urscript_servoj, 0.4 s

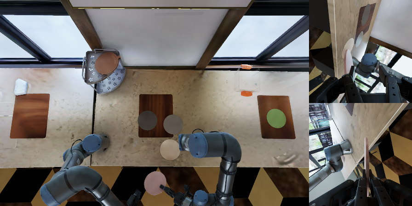R joints -268 -92 -124 -96 41 -113, -297 -71 164, 42 77 -48, -48 -26 -84, 6. L joints 122 -113 -100 -114 150 96, -320 83 190, 82 -50 -28, 42 19 89, 51. Camera -3 -3 1485, 21 -2 -98, -1 -100 2
servoj([-4.6845, -1.6069, -2.1708, -1.6799, 0.7073, -1.9755]) # right
rq_move(237) # right
servoj([2.1366, -1.9663, -1.7402, -1.9880, 2.6108, 1.6800]) # left
rq_move(108) # left

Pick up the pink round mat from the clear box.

servoj([-4.8048, -1.6094, -2.2167, -1.6565, 0.5890, -2.0243]) # right
rq_move(255) # right
rq_move(109) # left
